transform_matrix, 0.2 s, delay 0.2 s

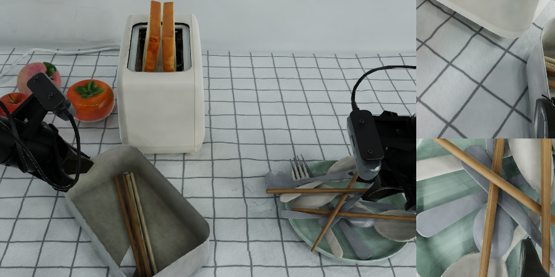R 413 -211 57, 16 25 -95, 99 0 17, 23. L 452 199 56, 41 -53 -74, -79 -61 1, 2. Camera 12 30 520, 73 -2 -68, -1 -100 2
right matrix: -0.042 0.986 0.162 0.413 0.967 0.000 0.254 -0.211 0.251 0.168 -0.953 0.057; gripper: 0.023
left matrix: 0.458 -0.789 0.408 0.452 -0.583 -0.614 -0.533 0.199 0.671 0.006 -0.741 0.056; gripper: 0.002

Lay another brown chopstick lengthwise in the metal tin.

right matrix: -0.050 0.984 0.170 0.413 0.968 0.006 0.250 -0.208 0.245 0.177 -0.953 0.052
left matrix: 0.457 -0.790 0.408 0.452 -0.584 -0.613 -0.532 0.199 0.671 0.005 -0.742 0.056; gripper: 0.000
